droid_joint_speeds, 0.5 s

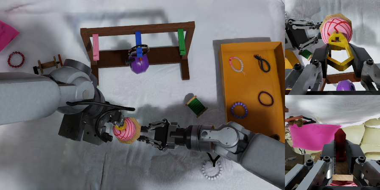R joints -15 56 -67 73 -135 -23 25, 402 91 99, 8 94 -32, -100 8 -2, 16. L joints -61 -60 124 -110 27 -27 12, 401 126 220, 3 -26 -96, 25 94 -25, 32. Camera 146 40 1229, 32 2 -95, 7 -100 0

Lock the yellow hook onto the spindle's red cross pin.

[0.00, 0.00, 0.00, 0.00, 0.00, 0.00, 0.00, 1.00, 0.00, 0.03, 0.00, -0.01, 0.76, -0.07, -0.33, 1.00]
